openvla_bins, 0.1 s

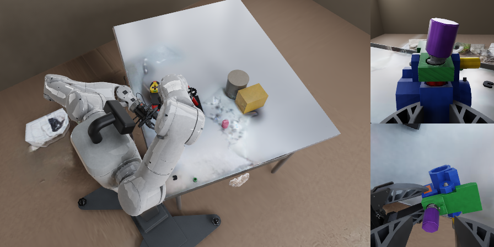R -96 -18 1141, -17 46 87, 56 77 -30, 41. L -121 24 1238, 76 65 -9, -63 69 -36, 25. Camera 1199, 0 -51 -86

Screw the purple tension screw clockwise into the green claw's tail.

127 128 128 131 128 127 119 128 128 128 128 128 128 0
